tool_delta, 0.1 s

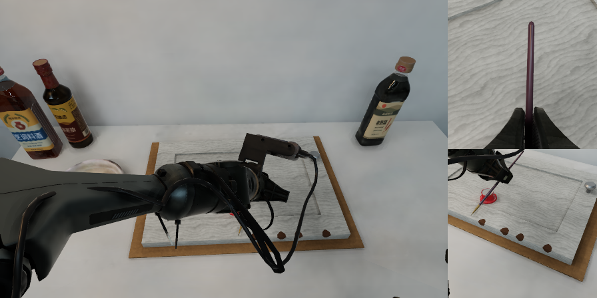R 236 341 111, -46 45 77, 86 0 51, 99. L 57 455 344, 27 76 59, 91 -1 -40, 4. Camera 540, -1 72 70, 100 2 0

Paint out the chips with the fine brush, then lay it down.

R500500500500500500501 L521495494500498500496
